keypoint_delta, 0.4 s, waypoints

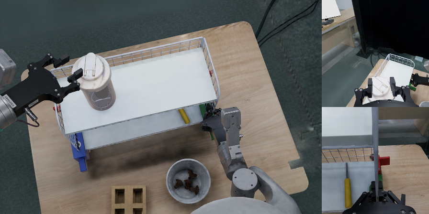R 142 1065 348, -23 35 91, 97 0 25, 4. L -176 701 309, 69 28 67, 70 0 -72, 35. Camera 1217, 0 95 31, 100 0 0

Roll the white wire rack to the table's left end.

R476501493505498502496498500 L499500501501501498502501499
